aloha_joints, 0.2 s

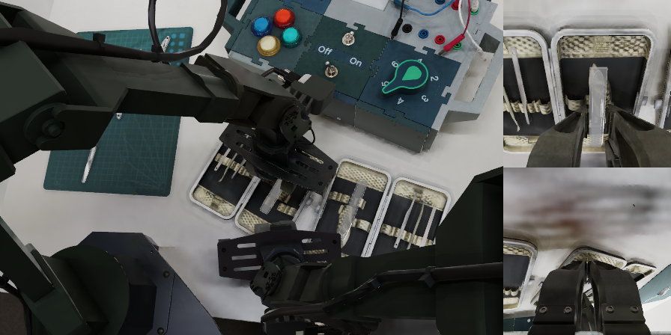R joints 87 31 31 -71 28 -33, 112 107 16, 43 26 -87, -13 97 22, 0. L joints -45 19 42 -3 37 -14, 179 96 29, -15 8 -99, -48 -88 0, 13. Camera -4 -1 712, 28 19 -94, 5 -98 -18
[-0.789, 0.335, 0.730, -0.058, 0.649, -0.251, 0.19, 1.510, 0.543, 0.546, -1.246, 0.489, -0.572, 0.00]

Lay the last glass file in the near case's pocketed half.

[-0.799, 0.345, 0.722, -0.056, 0.645, -0.259, 0.13, 1.511, 0.558, 0.552, -1.244, 0.490, -0.573, 0.00]
